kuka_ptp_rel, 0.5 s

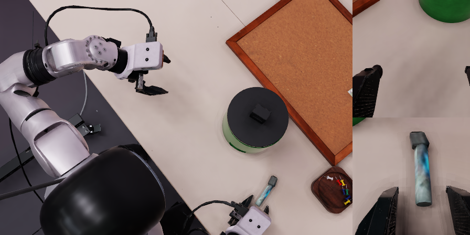R joints 14 -50 16 -33 43 18 -16, 245 -164 15, 84 22 -49, 26 -97 1, 37. L joints 5 69 31 -40 -69 64 -23, 241 178 136, 57 -50 -65, -65 -76 1, 64. Camera 97 -49 931, 13 17 -98, 79 -61 0

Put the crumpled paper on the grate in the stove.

R: PTP_REL {A1 9.71, A2 -9.65, A3 -16.96, A4 -16.21, A5 15.99, A6 5.56, A7 -5.79}
R: GRIP(38.4)
L: GRIP(63.5)
